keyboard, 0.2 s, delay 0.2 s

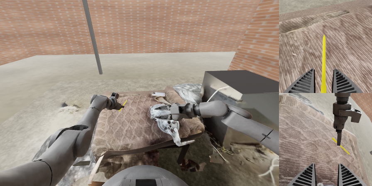R 113 485 502, -71 52 47, 0 -67 74, 43. L -178 633 747, 21 70 68, 95 0 -30, 35. Base. Camera 754, 0 54 84, 100 1 0

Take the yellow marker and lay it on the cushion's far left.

L> a2 r31 s11 z2
